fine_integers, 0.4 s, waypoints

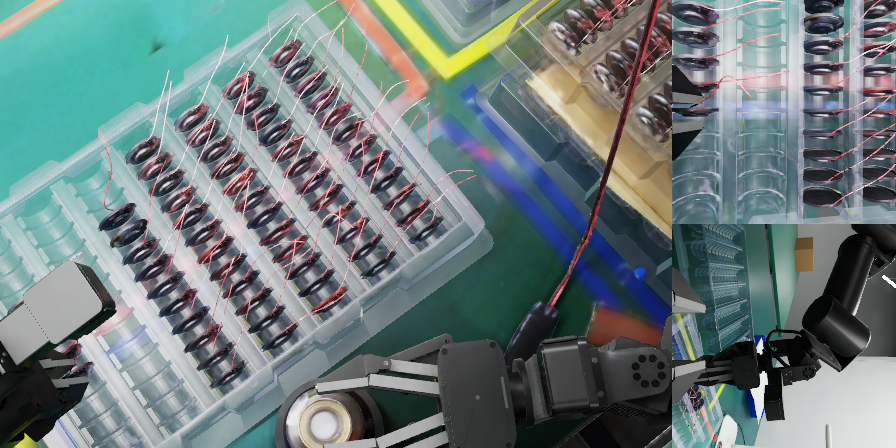R 222 5 177, 50 87 -4, 87 -50 0, 36. L 395 171 45, 0 -26 -96, -100 0 0, 13. Camera 187 32 884, 21 -15 -97, -60 -80 0
22212,463,17652,-16183,-9370,-15550,3648,39480,17122,4500,20785,-20804,2801,1323

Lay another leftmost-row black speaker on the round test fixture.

22211,465,17652,-16191,-9369,-15555,3748,39501,17110,4444,20767,-20806,2804,0
